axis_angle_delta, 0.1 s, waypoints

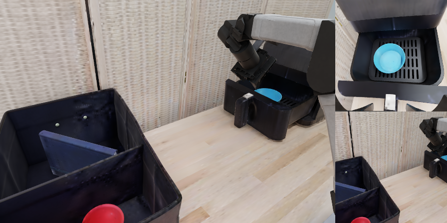R 445 -179 188, 11 -78 -62, -99 -2 -14, 56. Camera -9 461 491, 72 -48 -50, -54 -84 2

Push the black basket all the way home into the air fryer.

position: -0.1 2.9 -0.3; rotation: -0.53 0.09 -0.85 1.3; gripper: 5.6
